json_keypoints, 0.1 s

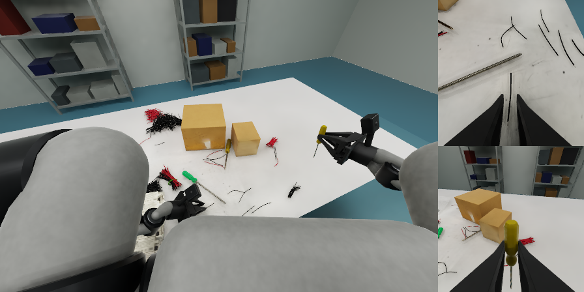R 441 -279 248, 80 58 -17, 58 -81 0, 17. L 289 120 23, 34 -73 -59, -90 -43 2, 17. Base. Camera 61 58 594, 69 1 -73, 2 -100 1
{"right": {"points": [344.7, -348.1, 268.8, 429.9, -264.0, 248.3, 451.5, -294.0, 248.2]}, "left": {"points": [248.6, 207.9, 93.9, 271.9, 112.0, 23.1, 305.8, 128.0, 22.5]}, "base": [0.0, 0.0, 0.000]}

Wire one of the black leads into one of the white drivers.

{"right": {"points": [344.6, -348.0, 268.6, 434.7, -270.7, 248.0, 446.4, -287.0, 248.0]}, "left": {"points": [253.0, 191.7, 90.7, 274.6, 94.6, 20.9, 309.0, 110.4, 19.9]}, "base": [0.0, 0.0, -0.001]}
